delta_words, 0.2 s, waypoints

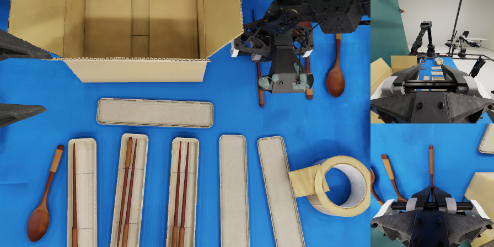R 169 669 286, -6 100 -1, -100 -6 -4, 5. L -166 383 134, 100 1 -2, -2 -3 -100, 61. Camera 681, 2 98 21, 100 -2 0

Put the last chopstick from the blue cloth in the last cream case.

R right 11 up 39 near 6 tipaway 1 tipleft 2 close 5 L right 0 tipaway 0
